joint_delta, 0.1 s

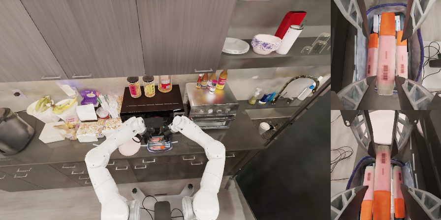R joints 7 -60 -15 -67 57 17 60, 513 3 116, -2 65 -76, 100 3 0, 46. L joints -10 -57 12 -76 -38 37 -66, 510 65 109, 6 -34 -94, -100 -3 -5, 25. Camera -96 -18 1129, 67 -4 -74, -6 -100 -1

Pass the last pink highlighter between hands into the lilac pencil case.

R482489506507507492487495 L500500500500500500500475
